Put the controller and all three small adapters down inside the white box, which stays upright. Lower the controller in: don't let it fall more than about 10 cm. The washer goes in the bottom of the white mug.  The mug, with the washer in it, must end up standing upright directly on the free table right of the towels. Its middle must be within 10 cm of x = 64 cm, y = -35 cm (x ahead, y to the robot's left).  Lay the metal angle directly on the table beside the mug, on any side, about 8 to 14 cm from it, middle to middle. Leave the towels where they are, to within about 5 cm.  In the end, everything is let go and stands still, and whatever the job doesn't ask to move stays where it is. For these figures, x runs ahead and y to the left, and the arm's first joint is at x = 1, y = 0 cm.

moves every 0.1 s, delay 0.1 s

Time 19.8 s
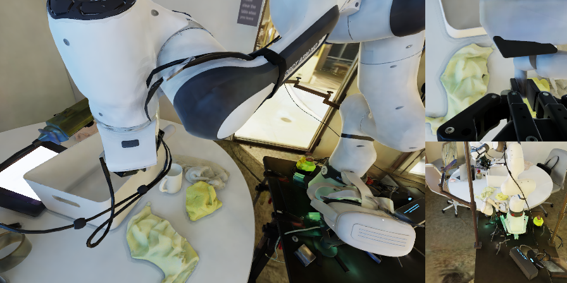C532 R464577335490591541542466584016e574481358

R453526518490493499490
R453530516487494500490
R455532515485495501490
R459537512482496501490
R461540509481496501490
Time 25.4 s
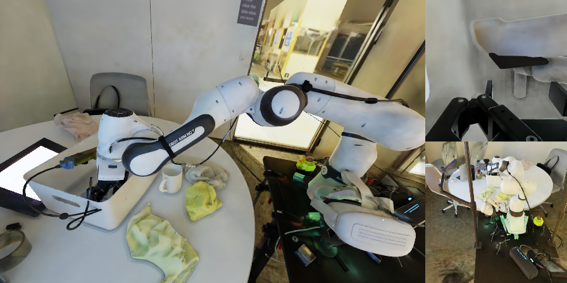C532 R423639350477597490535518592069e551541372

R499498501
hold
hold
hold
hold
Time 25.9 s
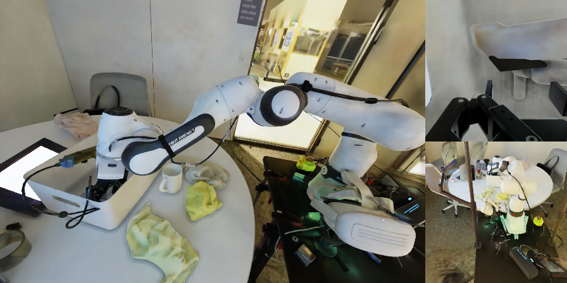C532 R423638351477597490535518592069e551540373

hold
R503491500
R504482500500501499500
R506470501501502499500
R510462501501504498500
R516452501503507496500
R521446501504510495500
R528437501507516494500
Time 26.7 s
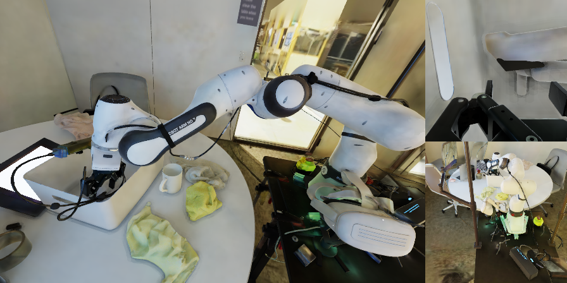C532 R422625350476597492538517591069e552531373

R533431502510521493500
R538433502512524493500
R541437501514526493500
R546450500513526495500
R548461500512526497500
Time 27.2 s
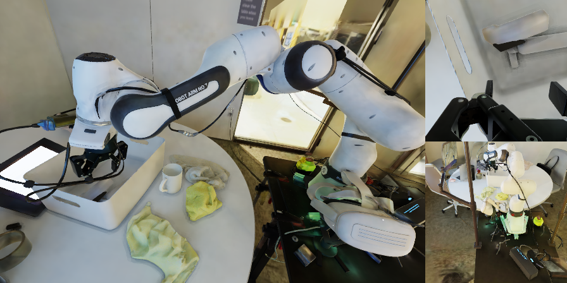C532 R430601347484598506562505579069e556511370

R552474501510525498500
R554481503509524499500
R557487502508522500500
R559490501507521501500
R561491500506521502500
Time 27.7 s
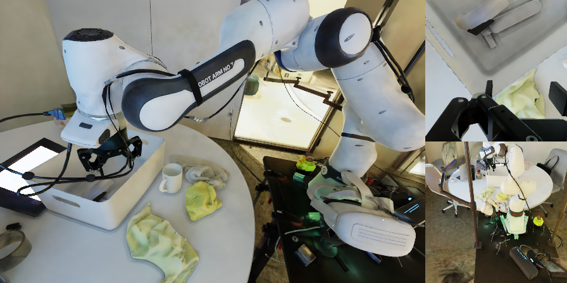C532 R446594343491598517581498559069e563495366

R561494499506520503500
R560496498505519504500
R558498496504518505500
R557501495503517505500
R556502495502517505500
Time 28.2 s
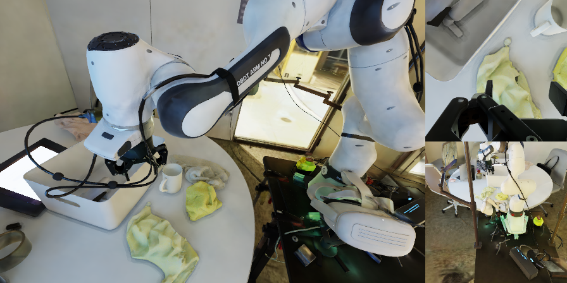C532 R465593340496597523592494539069e571483364

R555502494502517505500
R555502493501517505500
R555502492501517505500
R554503491501517505500
R554503491501518504500
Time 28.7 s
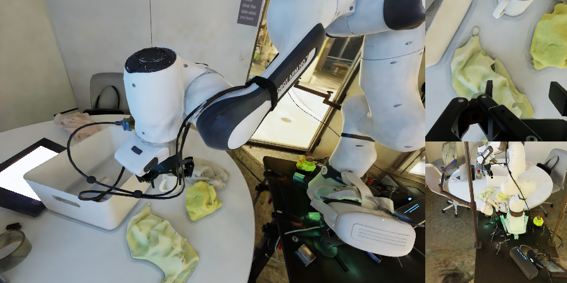C532 R484596337501596526598494519069e580475362

R553503491501518504500
R552503490501518503500
R551503490501518503500
R551503490501518503500
R551503490502518502500
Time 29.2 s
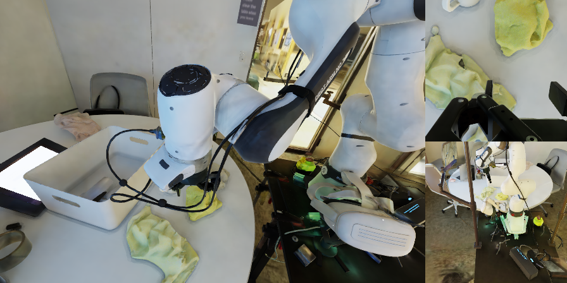C532 R502599333508596528600492498069e586470360

R552504490503518502500
R552504489503519501500
R552503489504519501500
R553503490505519500500
R553502490505519499500
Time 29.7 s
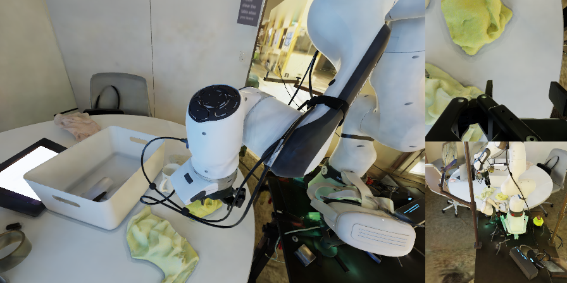C532 R520603328517594528596490475069e591467358

R552502490506519499500
R551502491506519499500
R550503491507519499500
R550503491507519498500
R550503491508518498500
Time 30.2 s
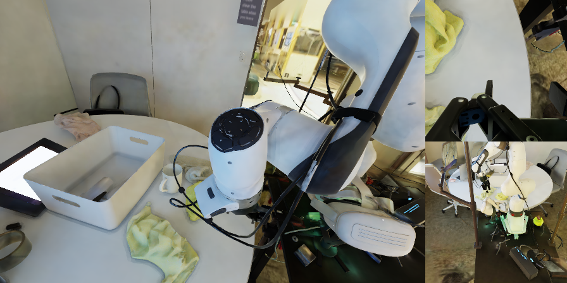C532 R539606324530591529587487453069e593466355

R549504490509518498500
R549504490509518498500
R549506490509518498500
R548507490510518498500
R548509491511517498500
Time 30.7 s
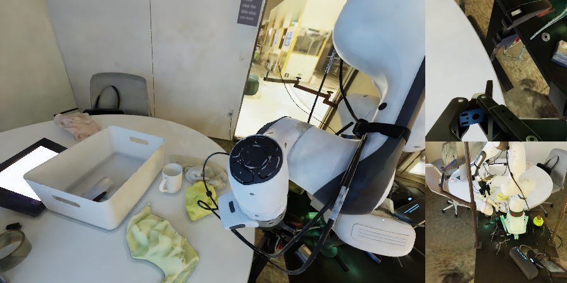C532 R557609320542586530574487434068e594466353

R548511490511517498500
R546512490511516497500
R545514491511516497500
R542514492511515498500
R537514493510513498500
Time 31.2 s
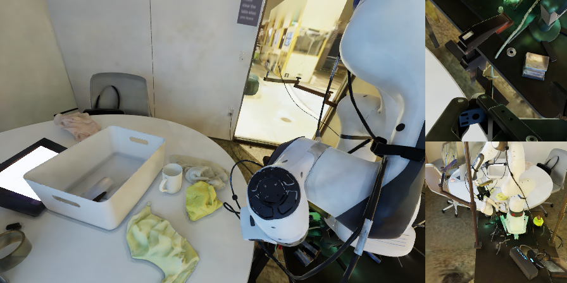C532 R574613316553579531560491420068e592468350

R532512494509511499500
R522508496507508500500
R517509497506506501500
R513509498505505502500
R512509498504505502500
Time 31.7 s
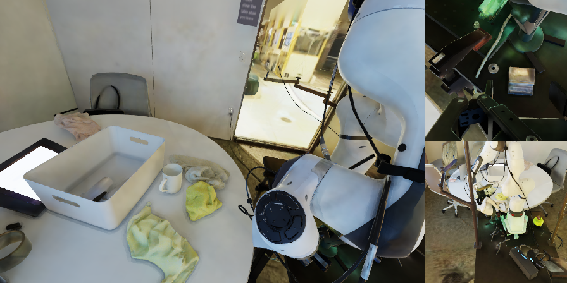C532 R583617315559574532552495415068e590470348

R511509498503504502500
R510509497503504503500
R509510497503503503500
R509510497503503503500
R509511497502503503500
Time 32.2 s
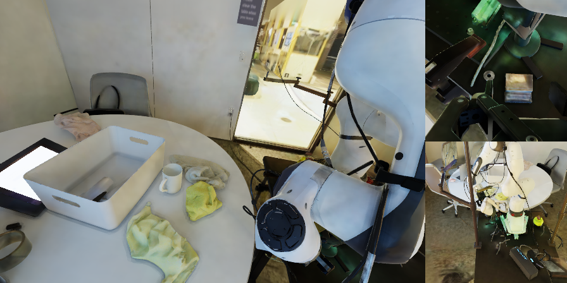C532 R586619315561572533550497413068e588472347

R506509497502503504500
R504507497501503504500
R502505497501502504500
R501504498501502504500
R501503498501502504500
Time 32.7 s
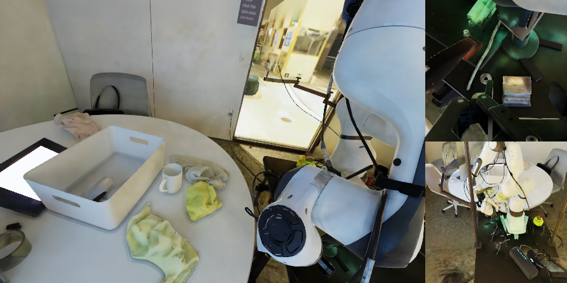C532 R588620314562572532549497413068e587473346

R501503498501502504500
R501503498501501504500
hold
hold
R499498502
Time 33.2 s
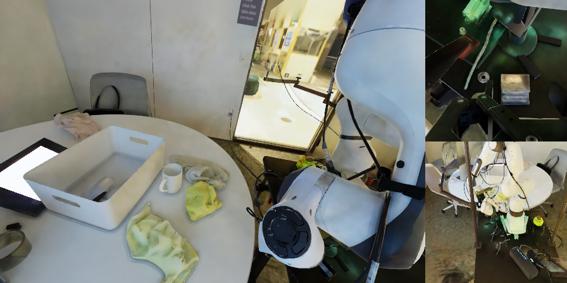C532 R588622313560573532547500412068e587472346

R498498502
R498498503
R498498503
R498498503
R498499502
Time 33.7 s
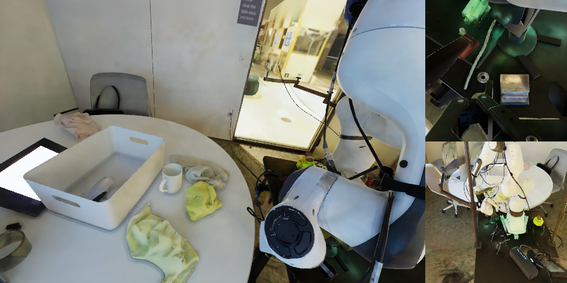C532 R588621313560574532547500412068e588472346

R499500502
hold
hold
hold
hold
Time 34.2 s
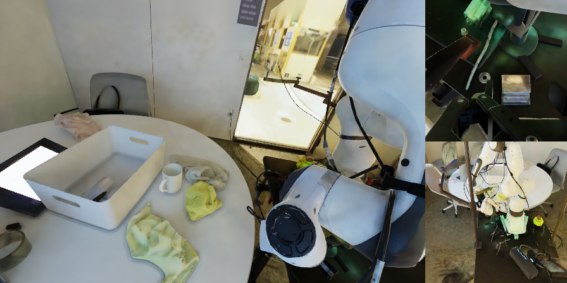C532 R588621314559574532548500412068e588472346

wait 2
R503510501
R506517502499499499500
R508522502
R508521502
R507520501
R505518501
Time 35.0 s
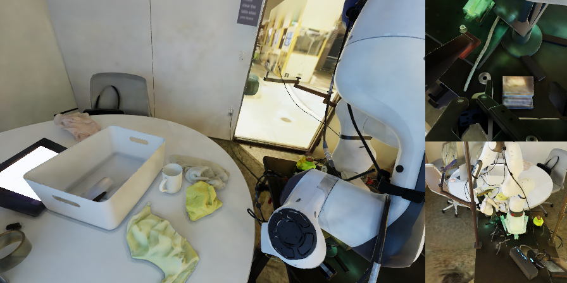C532 R590626315559574532549499413068e586473346

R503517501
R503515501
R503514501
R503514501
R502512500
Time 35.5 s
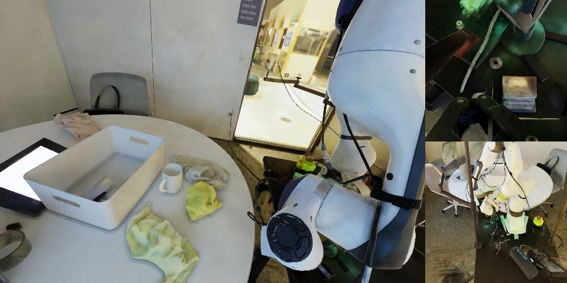C532 R591629316559574532549499413068e584476345

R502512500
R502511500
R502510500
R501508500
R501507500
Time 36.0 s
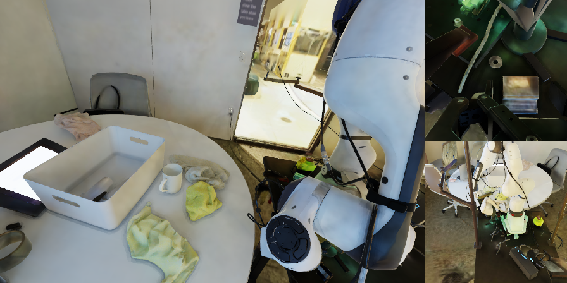C532 R592631316559574532549498413068e582477344

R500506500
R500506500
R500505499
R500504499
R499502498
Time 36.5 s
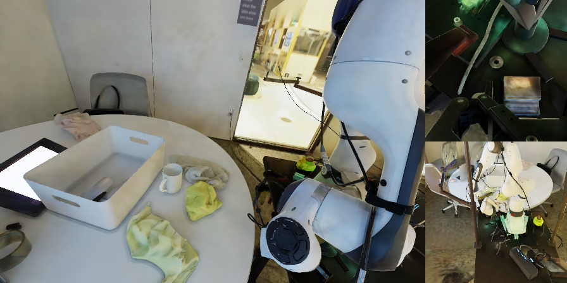C532 R592632316559574532549499413068e582477344

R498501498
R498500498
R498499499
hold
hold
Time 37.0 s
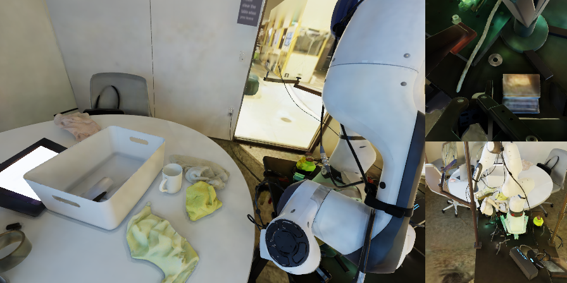C532 R592633316559574532548499413068e581478343

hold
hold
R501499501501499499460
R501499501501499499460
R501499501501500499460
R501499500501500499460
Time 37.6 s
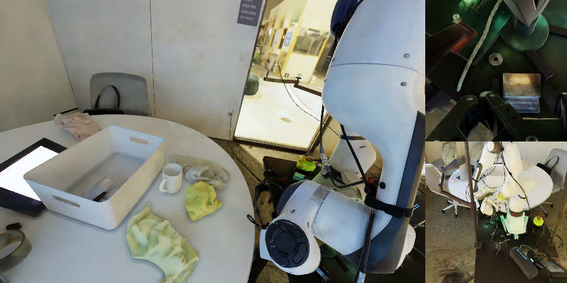C532 R592633316559574533549499413045e581478343

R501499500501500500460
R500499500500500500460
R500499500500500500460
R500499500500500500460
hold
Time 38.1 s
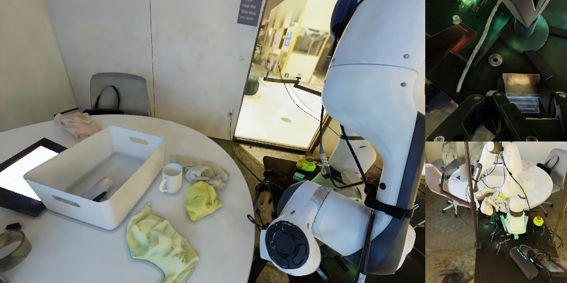C532 R592633316559573533549500413044e582478343

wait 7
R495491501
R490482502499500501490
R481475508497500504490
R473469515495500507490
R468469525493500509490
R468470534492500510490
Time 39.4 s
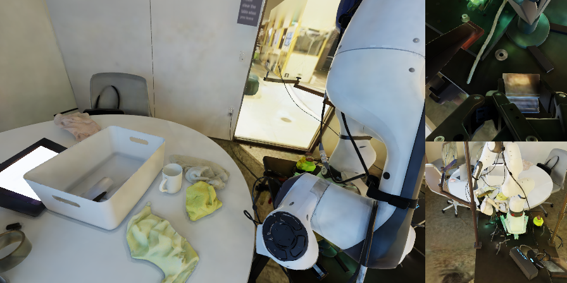C532 R584627317556577531548501412044e586474346

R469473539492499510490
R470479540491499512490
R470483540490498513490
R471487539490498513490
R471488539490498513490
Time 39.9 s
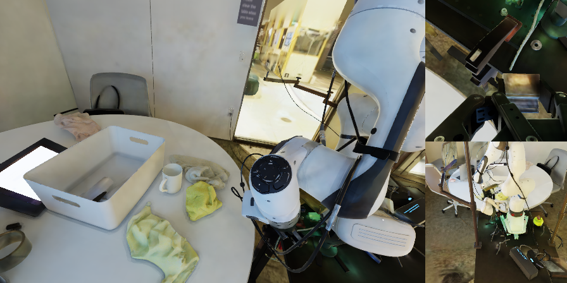C532 R572619329547585524547499412044e596465354

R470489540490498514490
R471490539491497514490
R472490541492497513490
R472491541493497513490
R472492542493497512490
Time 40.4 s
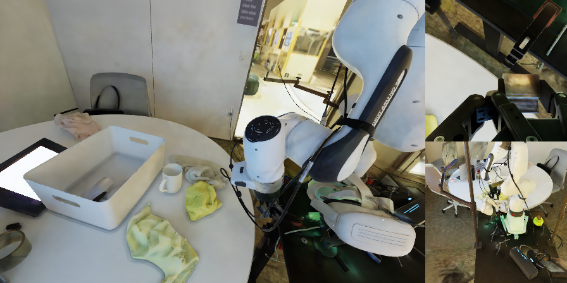C532 R560616342534593516547498412044e604460360

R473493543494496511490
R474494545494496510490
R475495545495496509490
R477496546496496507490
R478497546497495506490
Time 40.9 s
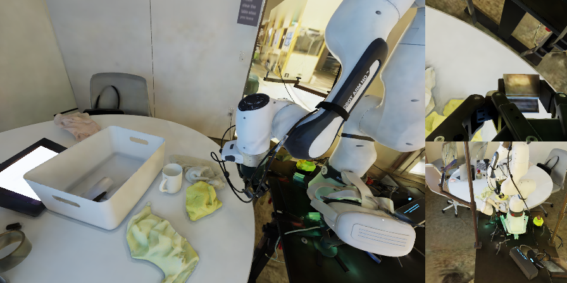C532 R549613358525596511548497412044e607459365

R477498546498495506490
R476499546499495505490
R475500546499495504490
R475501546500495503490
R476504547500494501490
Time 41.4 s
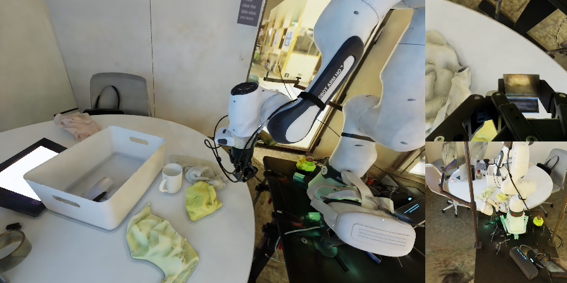C532 R542612375521597512551499414044e606459369

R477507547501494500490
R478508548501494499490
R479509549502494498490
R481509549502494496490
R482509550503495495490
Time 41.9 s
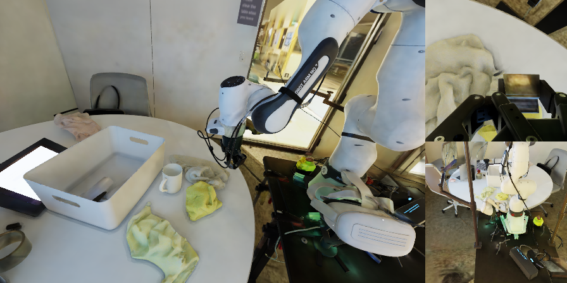C532 R535612392521596516555502416044e601461373

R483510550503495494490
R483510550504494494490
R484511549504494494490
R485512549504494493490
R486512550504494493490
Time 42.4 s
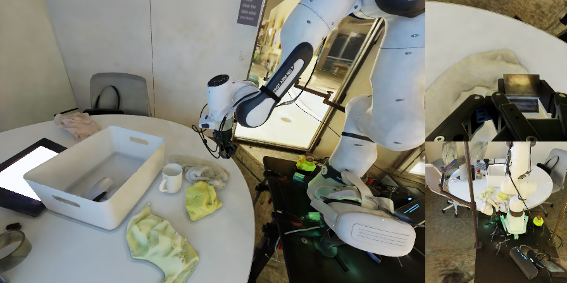C532 R530613409526594523558504419044e593466377

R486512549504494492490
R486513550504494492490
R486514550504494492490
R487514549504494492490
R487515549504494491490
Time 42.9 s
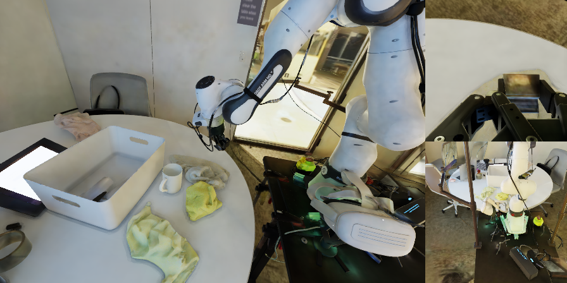C532 R526615427533589531562505421044e585472381

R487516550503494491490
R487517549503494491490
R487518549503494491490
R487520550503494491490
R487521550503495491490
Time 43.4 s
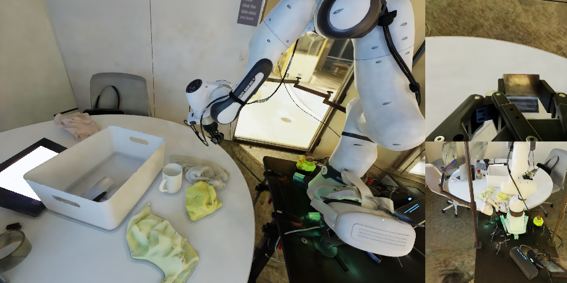C532 R522617444540583539565504425044e576480385

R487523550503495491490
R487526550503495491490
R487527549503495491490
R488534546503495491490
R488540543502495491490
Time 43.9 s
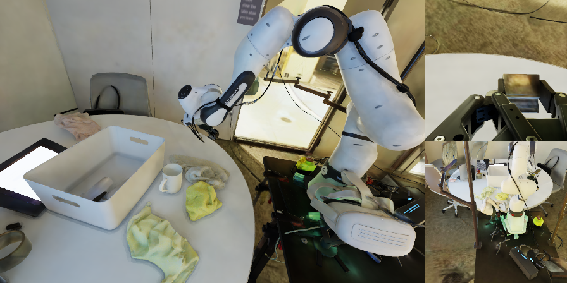C532 R518622461546576546568503427044e568492389

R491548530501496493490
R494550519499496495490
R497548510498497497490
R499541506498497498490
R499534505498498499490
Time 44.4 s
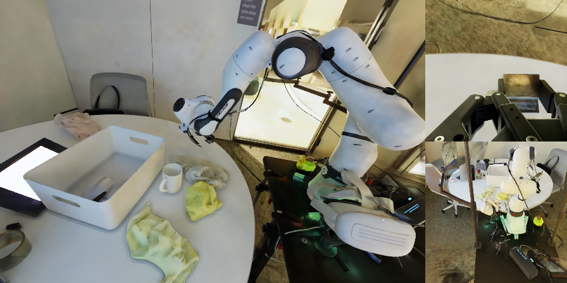C532 R516635468549572549570501428044e561505392

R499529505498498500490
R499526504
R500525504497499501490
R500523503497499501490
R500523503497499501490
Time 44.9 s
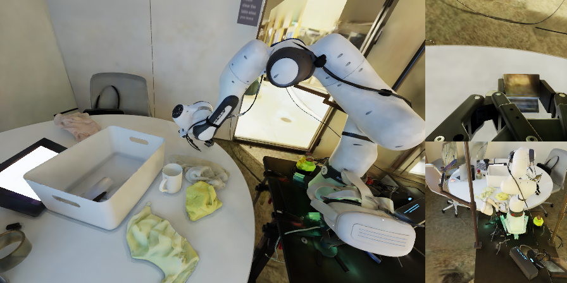C532 R516640468550572549570500429044e559510393

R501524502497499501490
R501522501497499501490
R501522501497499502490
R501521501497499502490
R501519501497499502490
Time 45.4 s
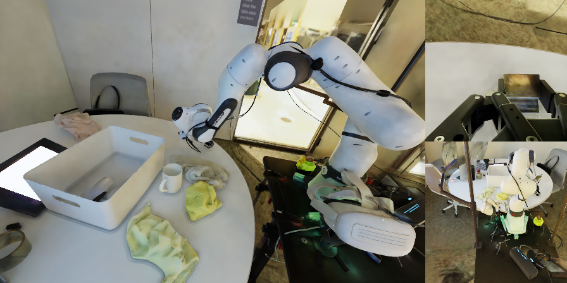C532 R516642469550571549571500429044e559512393

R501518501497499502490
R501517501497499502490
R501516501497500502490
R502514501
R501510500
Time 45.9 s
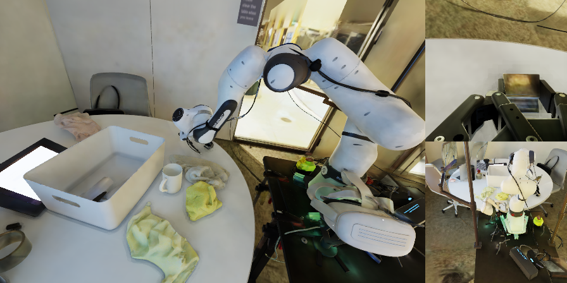C532 R516645469549572549571500429044e559513394

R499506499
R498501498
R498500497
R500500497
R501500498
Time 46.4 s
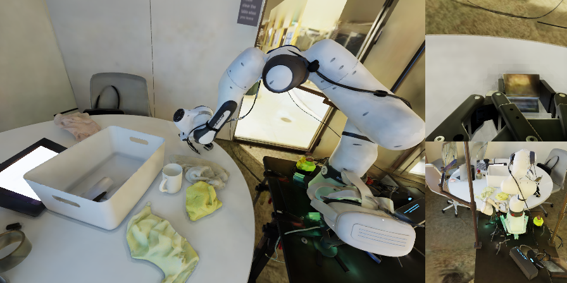C532 R515647469548574548571500429044e559514395

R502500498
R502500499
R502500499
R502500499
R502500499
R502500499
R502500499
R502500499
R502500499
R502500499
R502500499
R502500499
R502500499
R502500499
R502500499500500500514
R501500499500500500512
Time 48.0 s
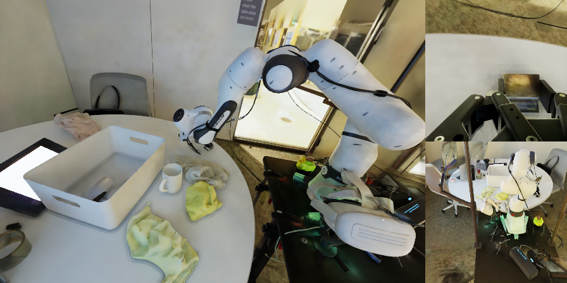C532 R516647469548573548571499429044e559514395

R501500499500500500512
R500499500500500500505
R498498501
R497497501
R497497501
R497497501
R497497501
R497497501
R498498501
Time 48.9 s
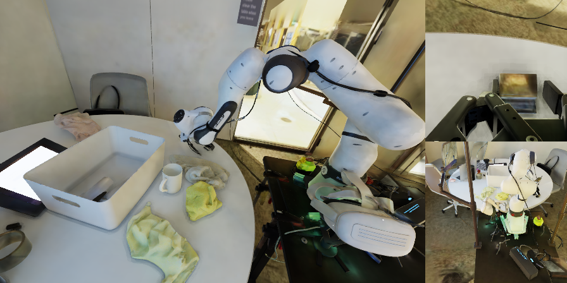C532 R516647469549573547571499429056e559514395

R497485493500500501500
R496473486499500502500
R500461470496501504500
R508454455494501505500
R516457447492501506500
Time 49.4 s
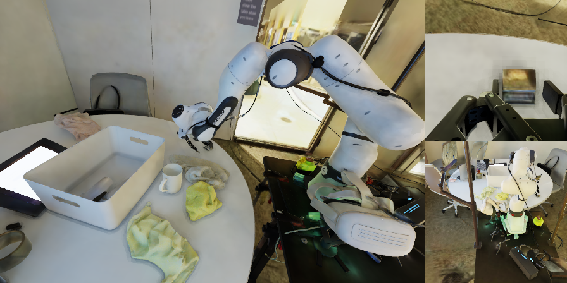C532 R513639464546576546570501429056e561507393

R522463446491501507500
R525470448491501508500
R527476450491502508500
R528480450492502509500
R527481450492502509500
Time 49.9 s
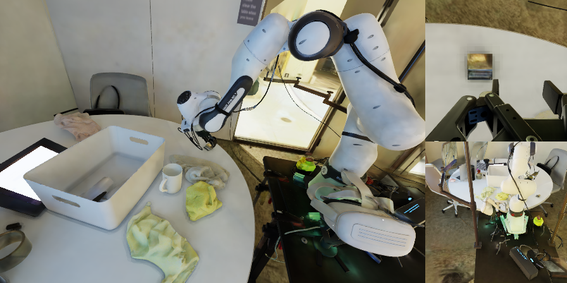C532 R517628447540584537570498428056e570489389

R527482450492503510500
R526482450492503510500
R525482453492503510500
R526483454492503510500
R526483454492503509500
